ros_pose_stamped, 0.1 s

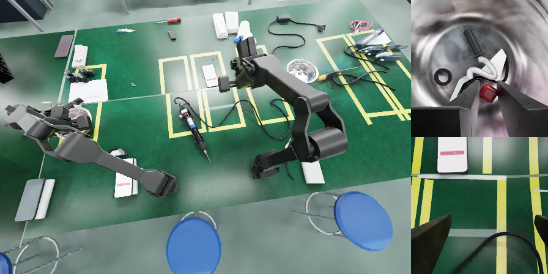R 375 -158 134, 50 1 -87, 2 -100 0, 86. L 333 612 23, 34 4 -94, 10 -100 0, 14. Camera -39 39 659, 34 -4 -94, -15 -99 -1
right_pose: {position: {x: 0.3751, y: -0.1583, z: 0.1338}, orientation: {x: -0.966, y: -0.009, z: -0.257, w: 0.003}}
right_gripper: {position: 0.0857}
left_pose: {position: {x: 0.3332, y: 0.6121, z: 0.0232}, orientation: {x: -0.983, y: -0.047, z: -0.175, w: 0.011}}
left_gripper: {position: 0.0143}

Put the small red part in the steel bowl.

right_pose: {position: {x: 0.3751, y: -0.1584, z: 0.1335}, orientation: {x: -0.966, y: -0.010, z: -0.257, w: 0.002}}
right_gripper: {position: 0.0860}
left_pose: {position: {x: 0.3333, y: 0.6125, z: 0.0183}, orientation: {x: -0.983, y: -0.047, z: -0.175, w: 0.010}}
left_gripper: {position: 0.0277}
